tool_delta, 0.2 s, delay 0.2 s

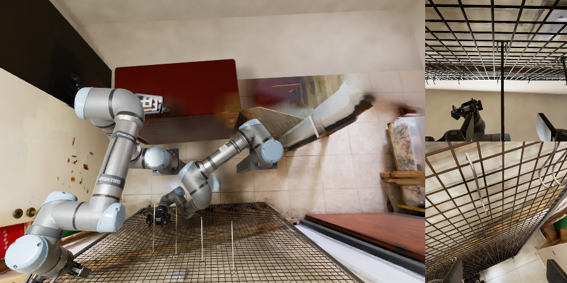R -481 806 -283, -17 89 -42, -94 -1 34, 88. L -328 1294 -233, 2 -91 -40, 100 1 3, 71. Camera 2401, 0 98 20, 100 0 0

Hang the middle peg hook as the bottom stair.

R500500500500500500500 L499500494500500500499
